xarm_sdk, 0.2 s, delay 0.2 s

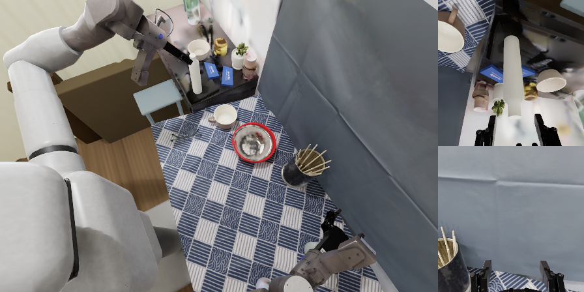R 569 -240 249, 95 14 -29, 14 -99 0, 70. L 403 481 297, 50 20 -84, -38 93 0, 55. Camera 245 -99 849, 19 35 -92, 89 -46 0
right.set_servo_cartesian([568.8, -239.6, 249.3, -179.0, -73.0, 7.3])
right.set_gripper_position(850)
left.set_servo_cartesian([403.3, 480.9, 296.8, -179.9, 32.9, -157.6])
left.set_gripper_position(672)

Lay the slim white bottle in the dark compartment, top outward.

left.set_servo_cartesian([409.3, 482.5, 291.2, -179.9, 32.9, -157.6])
left.set_gripper_position(803)
